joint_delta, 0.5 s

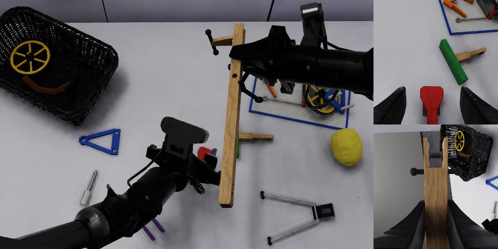R joints 9 104 -84 76 63 -7, 420 -67 310, 33 89 -32, -12 -29 -95, 18. L joints -50 100 -50 -80 -15 62, 338 -6 107, 64 -37 -67, -40 -91 11, 52. Camera 28 14 931, 40 0 -92, 1 -100 0

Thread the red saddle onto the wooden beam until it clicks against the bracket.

R500499499501500500482 L466556484456448529499
